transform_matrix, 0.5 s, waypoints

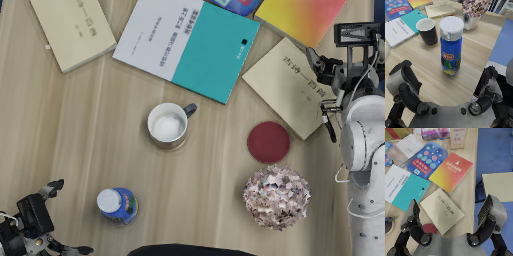R 568 -242 236, 83 13 -54, 15 -99 -1, 120. L 224 207 176, 48 -79 -38, -86 -51 -1, 120. Camera 190 -3 1298, 19 2 -98, 9 -100 0
right matrix: 0.531 0.151 0.834 0.568 0.069 -0.988 0.135 -0.242 0.845 -0.014 -0.535 0.236; gripper: 0.120
left matrix: 0.191 -0.858 0.477 0.224 -0.328 -0.514 -0.793 0.207 0.925 -0.005 -0.380 0.176; gripper: 0.120

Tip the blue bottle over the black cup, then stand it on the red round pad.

left matrix: 0.191 -0.863 0.467 0.256 -0.329 -0.505 -0.798 0.145 0.925 -0.002 -0.381 0.135
